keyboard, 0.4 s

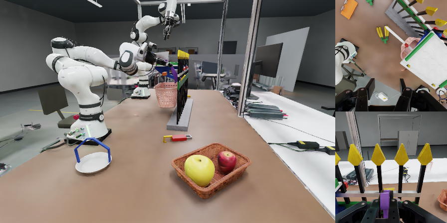R 18 39 1073, 92 34 -19, -19 -2 -98, 13. L -11 -192 1630, -19 96 -20, 50 -9 -86, 54. Camera 454, 0 32 95, 100 0 0

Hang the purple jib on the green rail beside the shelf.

R> a7 f8 w2 k1 l4 x13
